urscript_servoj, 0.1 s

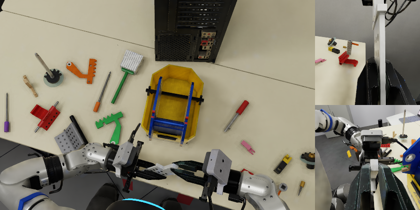R joints -35 -98 35 -32 91 2 51, 191 -37 232, -2 98 -20, 99 -1 -16, 8. L joints -29 62 -56 -23 -64 -16 -41, 177 -10 153, 1 -100 9, -98 1 17, 4. Camera 81 -28 942, 31 10 -95, 30 -96 0
servoj([-0.6119, -1.7090, 0.6047, -0.5589, 1.5942, 0.0379, 0.8821]) # right
rq_move(229) # right
servoj([-0.5051, 1.0876, -0.9702, -0.4013, -1.1098, -0.2852, -0.7197]) # left
rq_move(243) # left

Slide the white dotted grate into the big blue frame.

servoj([-0.6117, -1.7067, 0.6033, -0.5553, 1.5921, 0.0449, 0.8800]) # right
rq_move(255) # right
servoj([-0.5027, 1.0918, -0.9673, -0.4118, -1.1088, -0.2833, -0.7169]) # left
rq_move(209) # left
